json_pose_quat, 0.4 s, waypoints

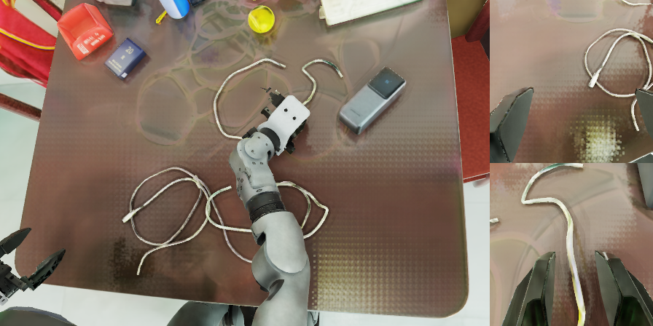R 449 -133 31, 70 -38 -60, -63 -73 -27, 29. L 153 282 163, 76 -30 -58, -35 -94 4, 82. Camera 179 -209 727, 23 23 -95, 9 -97 -22
{"right": {"position": [0.449, -0.133, 0.031], "rotation": [0.034, 0.815, -0.367, 0.447], "gripper": 0.029}, "left": {"position": [0.153, 0.282, 0.163], "rotation": [0.097, 0.876, -0.148, 0.448], "gripper": 0.082}}

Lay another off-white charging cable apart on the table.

{"right": {"position": [0.437, -0.122, 0.083], "rotation": [0.038, 0.844, -0.305, 0.440], "gripper": 0.028}, "left": {"rotation": [0.097, 0.876, -0.149, 0.448]}}
